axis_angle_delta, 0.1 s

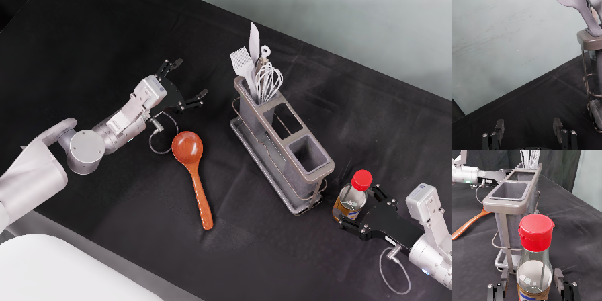R 495 -148 75, 30 90 -32, 95 -32 0, 65. L 579 237 77, 95 -28 -14, -31 -89 -33, 71. Camera 69 -120 1003, 39 21 -89, 47 -88 0

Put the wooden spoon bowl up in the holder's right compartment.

right position: -0.9 -2.4 0.8; rotation: -0.48 0.54 -0.69 4.3; gripper: 6.6
